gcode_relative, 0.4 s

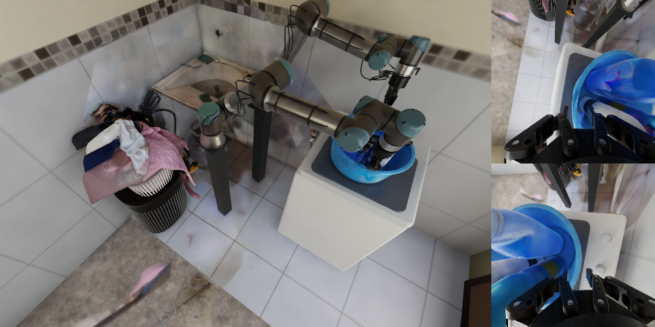R -652 -384 250, -8 21 -97, 33 -92 -22, 43. L -758 -8 248, 9 -27 -96, 32 -91 28, 46. Camera -784 774 1001, 42 -44 -79, -72 -69 0

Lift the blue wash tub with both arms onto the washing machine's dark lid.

T1 G91 G1 X0.0 Y0.0 Z0.0 A0.0 B0.0 C0.0 S44.0
T2 G91 G1 X-0.3 Y-0.4 Z0.0 A0.0 B0.2 C-0.1 S46.1
